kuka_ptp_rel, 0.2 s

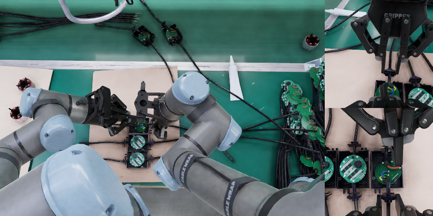R joints -43 -98 -137 -21 102 -41, 360 45 44, 1 32 -95, 100 -1 1, 23. L joints -55 -91 -142 -67 48 130, 370 109 68, 8 -76 -65, -99 -11 0, 0. Camera 78 -7 973, 34 3 -94, 2 -100 -2

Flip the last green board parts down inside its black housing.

R: PTP_REL {A1 0.02, A2 -1.14, A3 -0.35, A4 1.49, A5 0.00, A6 0.03}
R: GRIP(0.0)
L: PTP_REL {A1 -0.67, A2 -2.24, A3 -0.42, A4 2.90, A5 -0.10, A6 -0.27}
L: GRIP(0.0)
